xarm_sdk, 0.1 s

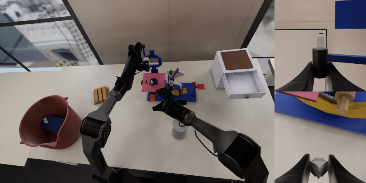R 363 17 130, 47 6 -88, 23 -97 5, 21. L 586 165 342, 97 -23 11, 12 0 -99, 18. Camera -6 1 892, 50 22 -84, 12 -98 -18
right.set_servo_cartesian([362.5, 17.3, 129.8, 176.5, -28.2, 14.7])
right.set_gripper_position(177)
left.set_servo_cartesian([586.3, 164.6, 341.9, -83.5, 1.4, -103.3])
left.set_gripper_position(153)

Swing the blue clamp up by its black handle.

right.set_servo_cartesian([354.2, 50.7, 115.6, 176.4, -30.4, 14.2])
right.set_gripper_position(0)
left.set_servo_cartesian([600.1, 164.6, 343.3, -81.6, 1.9, -103.2])
left.set_gripper_position(0)
